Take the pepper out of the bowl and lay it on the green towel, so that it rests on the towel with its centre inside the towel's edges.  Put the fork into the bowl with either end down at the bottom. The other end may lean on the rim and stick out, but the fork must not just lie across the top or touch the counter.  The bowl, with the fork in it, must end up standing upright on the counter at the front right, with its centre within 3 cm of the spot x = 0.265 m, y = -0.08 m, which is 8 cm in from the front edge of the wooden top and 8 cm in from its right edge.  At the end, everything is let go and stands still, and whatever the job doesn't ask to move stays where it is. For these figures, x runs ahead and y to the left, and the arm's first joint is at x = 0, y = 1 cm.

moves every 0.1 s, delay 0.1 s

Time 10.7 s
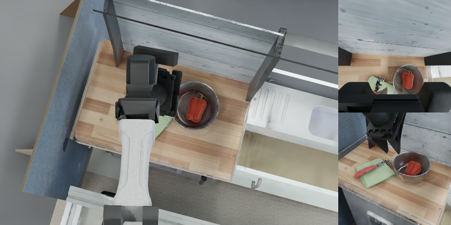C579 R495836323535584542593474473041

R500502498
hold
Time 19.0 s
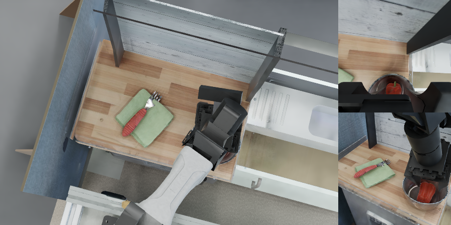C579 R525847303523588542597485479053

R497509495497500502500
R500503498
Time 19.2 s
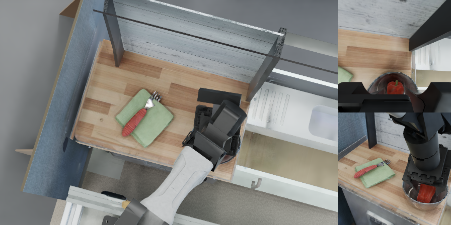C579 R524850302521589540597486479053

hold
hold
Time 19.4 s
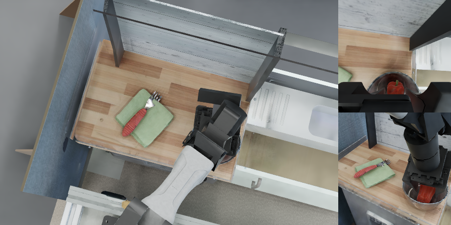C579 R524850302521590539597487479053

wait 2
R499500500500500500460
R499501500500500500460
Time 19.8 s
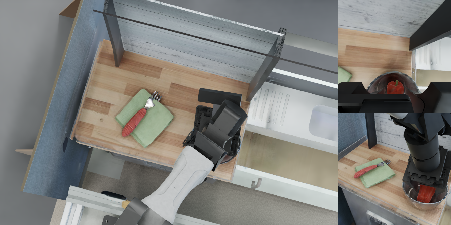C579 R524850302521590539597486479053

R500500500500500500460
R500500500500500500465
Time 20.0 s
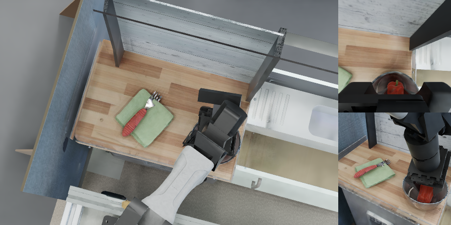C579 R524850302521590539597487479036

R500500500500500500465
R500500500500500500465
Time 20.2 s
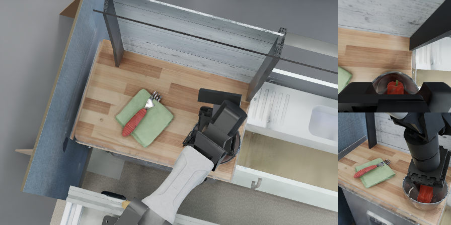C579 R524850302521590539597487479035

R502491503
R504481505
R503458507
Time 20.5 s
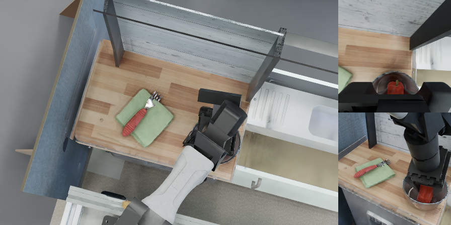C579 R524850301520590538597487480035

R505436513504500497490
R485440524508510494490
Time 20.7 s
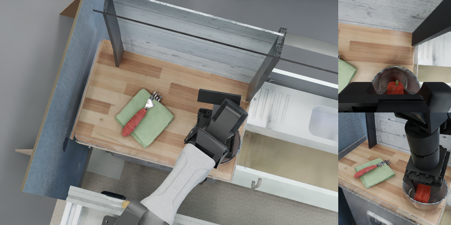C579 R522848299516593534597490480035

R463454530509520492490
R443475529507528495490
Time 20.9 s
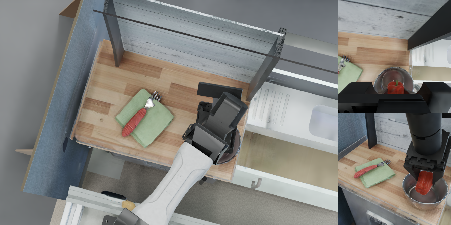C579 R519838302519592535597488478035

R441487526506535496490
R447493525507540495490
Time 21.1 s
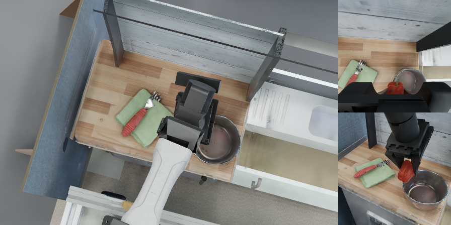C579 R507837307522592534595488471035

R451497526508542495490
R470511522508534495490
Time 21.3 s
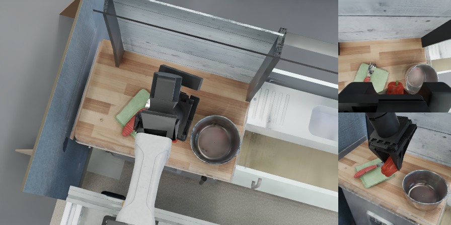C579 R497838309528592529590486458035

R487521518509524495490
R500520515509515496490
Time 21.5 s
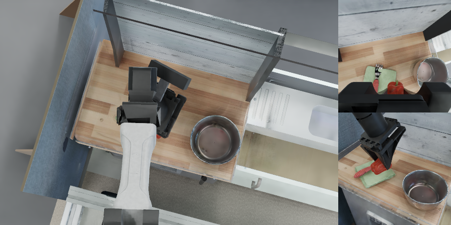C579 R491841313534590527582485445035

R503519504503509497490
R501514504501505498490
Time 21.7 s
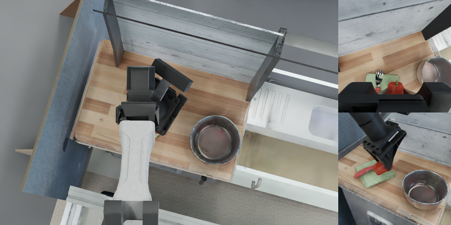C579 R491845314537589527578487439035

R501510507501503498490
R500506506502502498490
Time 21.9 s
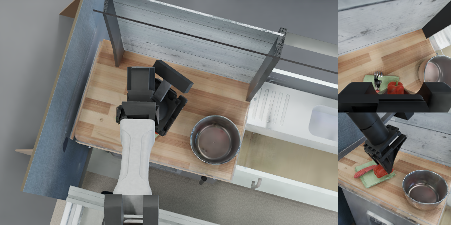C579 R492847315537589527577486437035

R500502503
R500500502
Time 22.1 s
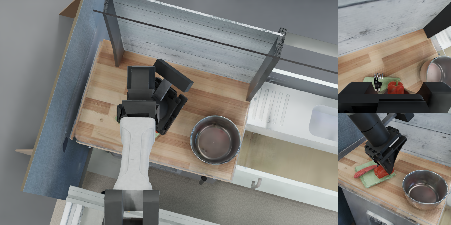C579 R492848315537589527577487437035

R500498503
R500498503
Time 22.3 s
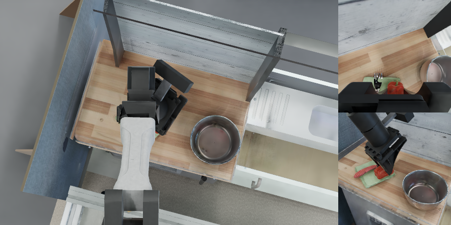C579 R492849315538589526576486437035

R500498503
R500498503
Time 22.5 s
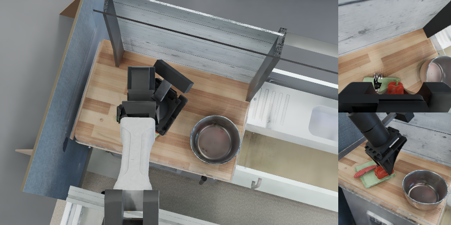C579 R492848315538589527576486437035

R499499502
hold
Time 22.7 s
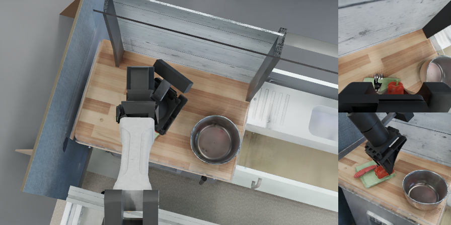C579 R492848316539588527576486436035

hold
hold
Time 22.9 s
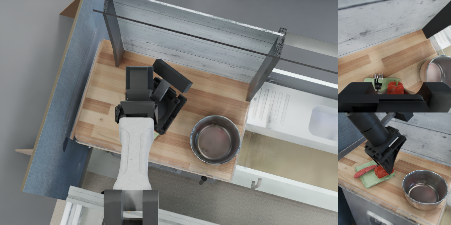C579 R492848316539588527575486436035

hold
R500499503500500500517
R501499505500500500517
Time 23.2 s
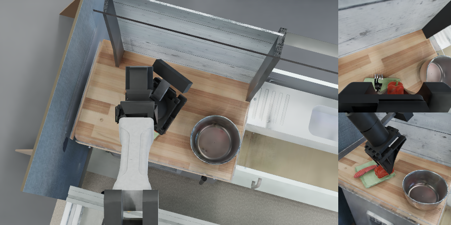C579 R492848316540588527575486436035

R499489504500500500517
R497479504
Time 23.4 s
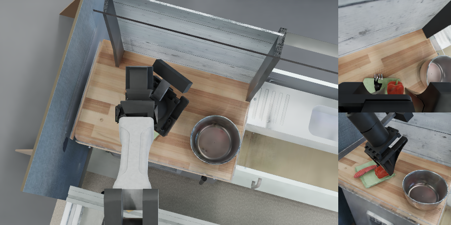C579 R492849315540588526575485436052

R485464499505500501500
R474452497512500503500
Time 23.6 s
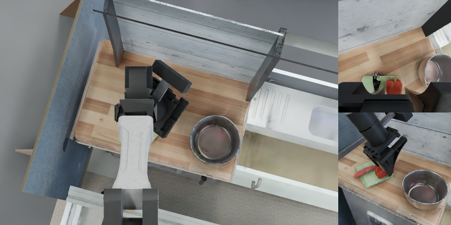C579 R491847314540589523576483437052

R458462491517500504500
R449478489520501505500
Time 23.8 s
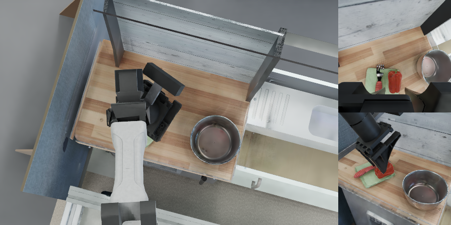C579 R486841312538588527577486438052

R457496487513503505500
R472505489507505504500
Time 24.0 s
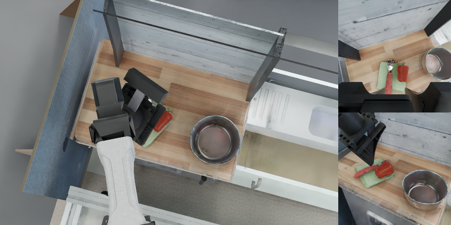C579 R476838310535586538579494440052

R488501497505506502500
R496498499504505501500
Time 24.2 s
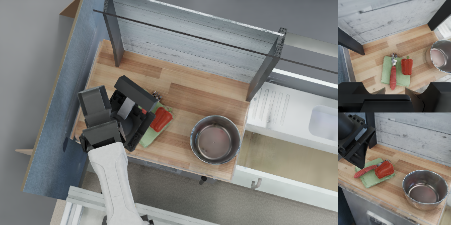C579 R472839309534585539579497438052

R500497500503504501500
R501497499502502501500
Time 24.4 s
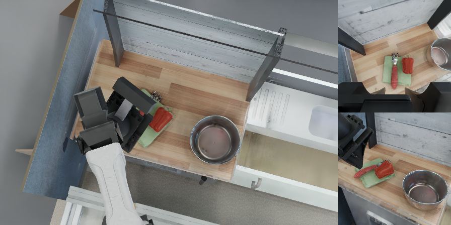C579 R471839309535585540577498436052

R501498499
R501498499
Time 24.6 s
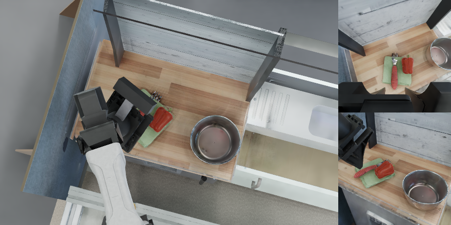C579 R471839309535585540576498436052

R501497499
R500497500
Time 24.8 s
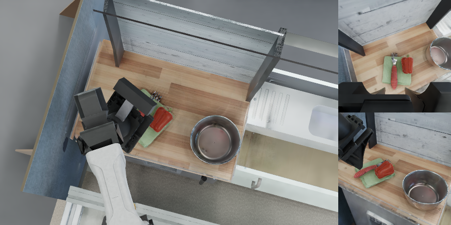C579 R471839309535585540576499436052

hold
hold
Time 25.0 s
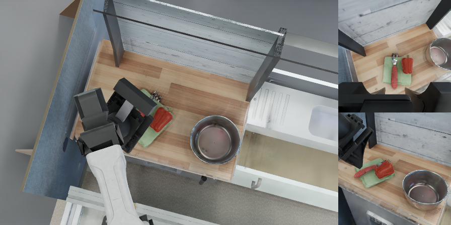C579 R471838309535584541576499436052

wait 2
R505509501500500500483
R509518503500500500483
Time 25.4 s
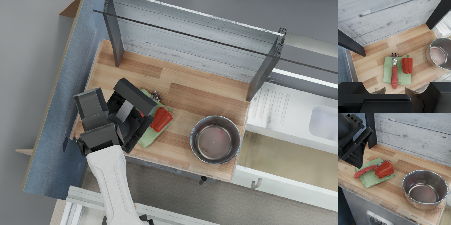C579 R471839309535584541576500435046

R510524505499500499495
R509527505497499499506
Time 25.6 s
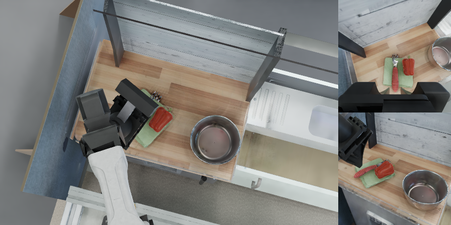C579 R472841310535583543576502435033

R506527506496498499500
R504526504494498499500
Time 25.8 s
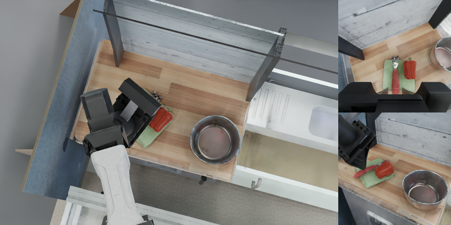C579 R473844312535582544575503434036

R502518501495498500500
R501512500495498500500
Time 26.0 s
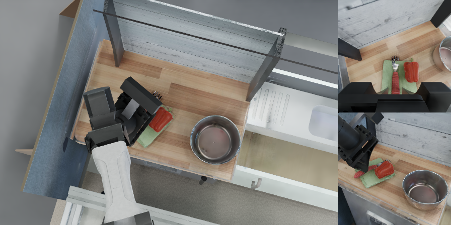C579 R474847313536583544575502434036

R501508498496498500500
R501507499496499500500
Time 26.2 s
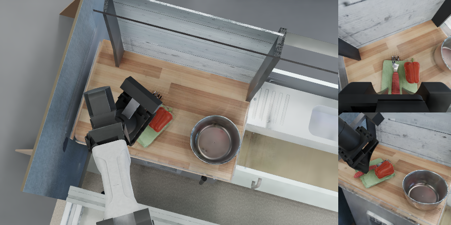C579 R474848313536583543576501435036

R501506499497499500500
R501506499497499500500
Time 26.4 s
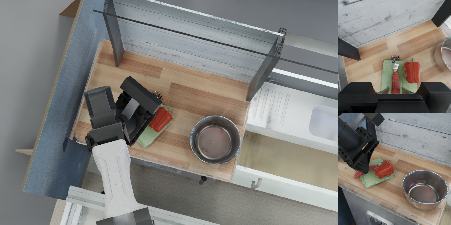C579 R474848313536583543576501435036

R500504500
R500503500
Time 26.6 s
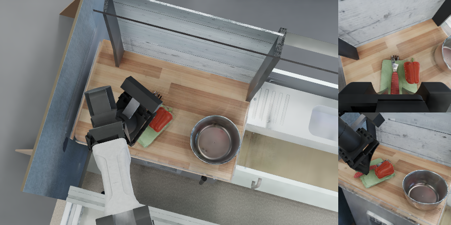C579 R474850313536584541576500435036

hold
hold
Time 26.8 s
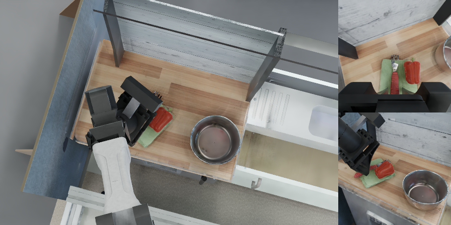C579 R474850313536584541576499435036

hold
hold
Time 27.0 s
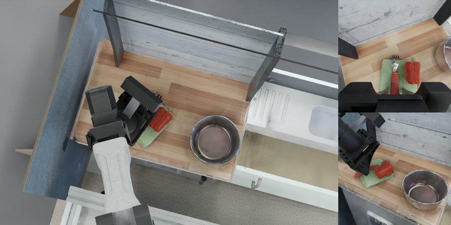C579 R474850313535584541576499436036

R500499501500500500464
R500499501500500500464
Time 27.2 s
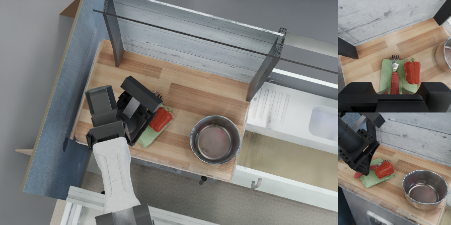C579 R474850313535584541576499436029

R500499501500500500479
R500499501500500500481
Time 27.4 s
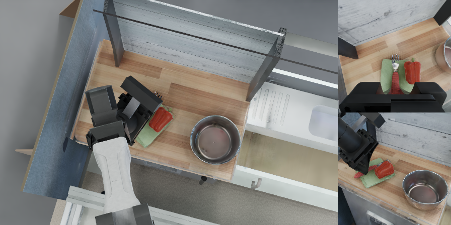C579 R474850313535584541577499436020

R500499501500500500480
R500499501500500500481
R499493506503500501490
R498486512506500501490
R496472508505500501490
R493458504504500501490
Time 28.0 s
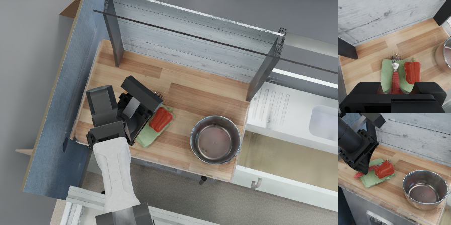C579 R474850313535584540576499436020

R496439496502500502490
R499427491502500503490
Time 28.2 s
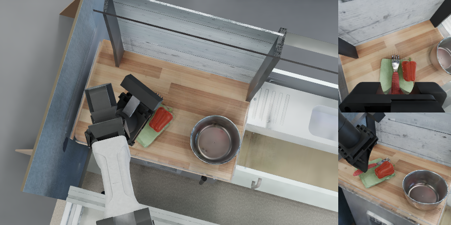C579 R475844310536586537576495436020

R522442485500501508490
R545463479497501512490
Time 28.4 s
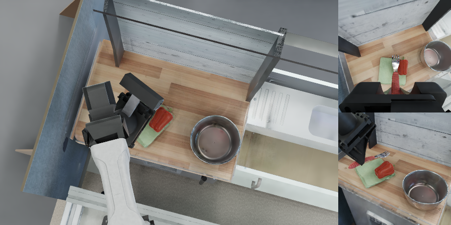C579 R475836308536587534577493436020

R563482471491499513490
R561489469488493514490
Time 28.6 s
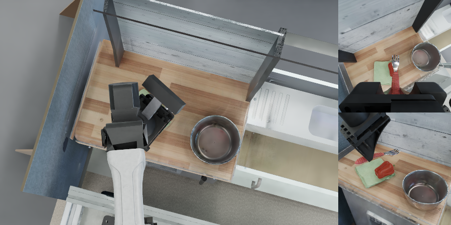C579 R483829305533589531572497431020

R556488474490489514490
R554489478491487514490
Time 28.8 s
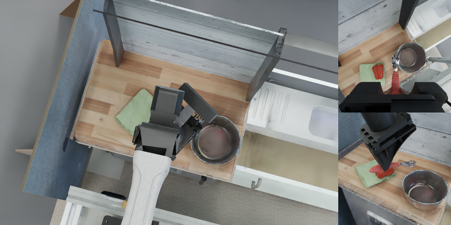C579 R498828296526594520568496427020

R540492485493486511490
R528494491496487507490
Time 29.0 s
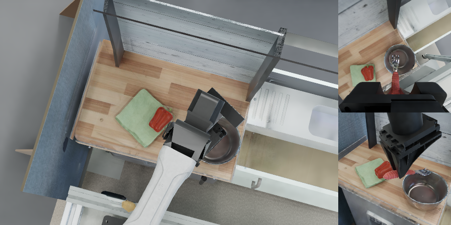C579 R508827292518597513569497428020

R512493498500489504490
R505493502502492501490
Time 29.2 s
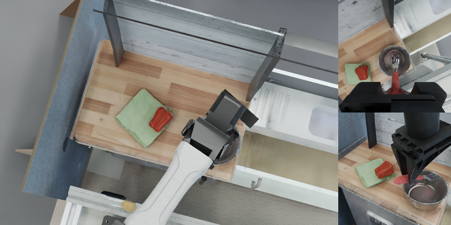C579 R512827290513598511573498431020

R501494503502495500490
R500495503502497500490
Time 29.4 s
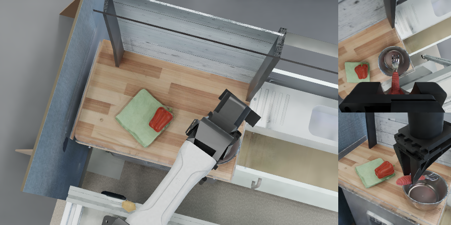C579 R513827290512599512575499434020

R500495502
R500495502
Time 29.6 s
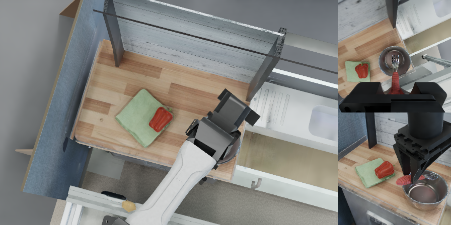C579 R513827290511599513576500435020

R501495502
R501496501
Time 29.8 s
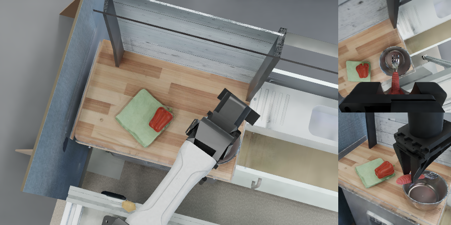C579 R513826290511598513576500435020

R500497501
R500499500
